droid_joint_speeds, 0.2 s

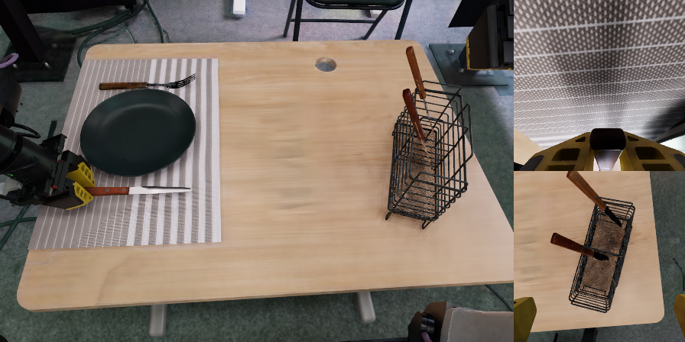R joints -23 77 97 -84 -9 -17, 263 -344 307, 46 -2 -89, -7 -100 -1, 94. L joints 7 99 56 -47 27 -82, 285 217 37, 4 -45 -89, 100 -1 6, 15. Camera -29 -25 558, 55 -6 -83, -7 -100 3

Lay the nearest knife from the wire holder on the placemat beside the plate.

[0.00, 0.00, 0.00, 0.00, 0.00, 0.00, 0.00, 0.03, 0.09, -0.03, 0.10, 0.00, 0.04, 0.87]
